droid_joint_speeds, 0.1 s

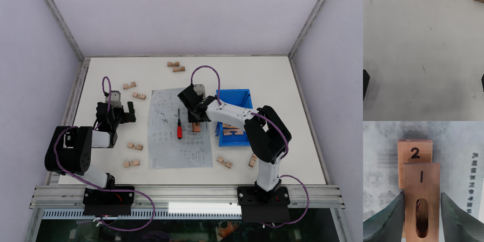R joints 44 109 74 -28 21 34, 335 -49 50, 56 2 -83, 7 -100 2, 28. L joints -2 90 22 46 2 -1, 379 286 47, 92 -6 -38, -5 -100 4, 87. Camera -173 1 948, 48 2 -88, 1 -100 -2

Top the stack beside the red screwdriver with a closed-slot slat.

[0.01, -0.02, -0.01, 0.01, 0.03, -0.01, 1.00, 0.00, 0.00, 0.00, 0.00, 0.00, 0.00, 0.00]
